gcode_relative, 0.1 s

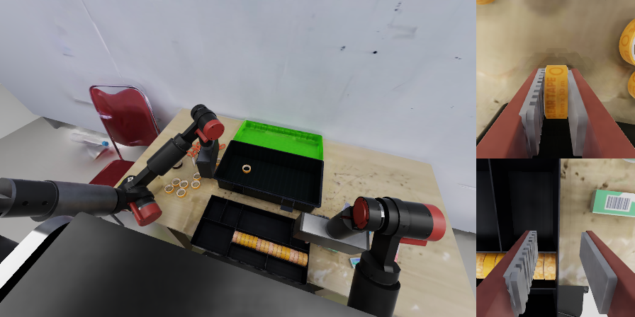R 318 -131 83, 14 0 -99, 0 -100 0, 29. L 483 252 29, 0 0 -100, 98 21 0, 13. Base. Head 18 52. Camera 106 18 660, 59 20 -78, 30 -95 -1

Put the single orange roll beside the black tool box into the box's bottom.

T1 G91 G1 X0.0 Y0.0 Z0.0 A0.0 B0.0 C0.0 S28.4
T2 G91 G1 X-1.2 Y2.4 Z6.9 A0.5 B0.1 C-0.2 S0.0
